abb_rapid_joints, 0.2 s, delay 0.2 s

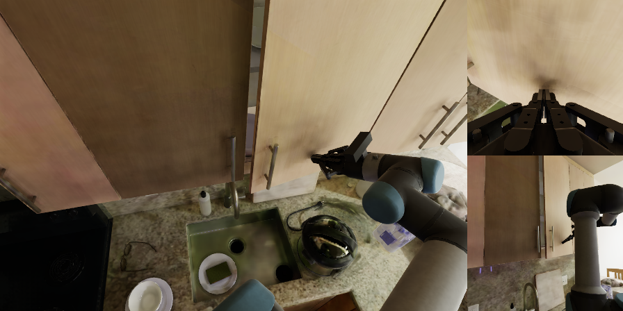R joints -243 -76 81 -90 -33 -104, 566 -365 860, 73 42 -53, 56 -82 12, 1. Camera 147 5 1455, 63 -16 -76, -24 -97 0
MoveAbsJ [-243.3,-76.1,81.0,-89.6,-32.6,-104.2], vmax, fine, tool0;
g_MoveTo 1.0;

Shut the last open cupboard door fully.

MoveAbsJ [-241.2,-74.6,80.3,-94.1,-32.1,-99.7], vmax, fine, tool0;
g_MoveTo 0.3;
